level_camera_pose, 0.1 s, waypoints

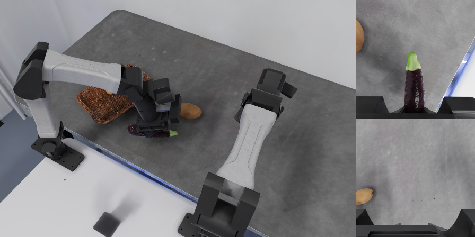R 216 692 471, 23 83 51, 79 14 -59, 47. L -103 792 521, 26 97 -2, -8 0 -100, 26. Camera 895, 0 81 59, 100 0 0
R554673368523583551579514441047 L474698380526597498492500400026

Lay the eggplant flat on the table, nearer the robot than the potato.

R554673368523583551580514442047 L481702376531595497489501401000
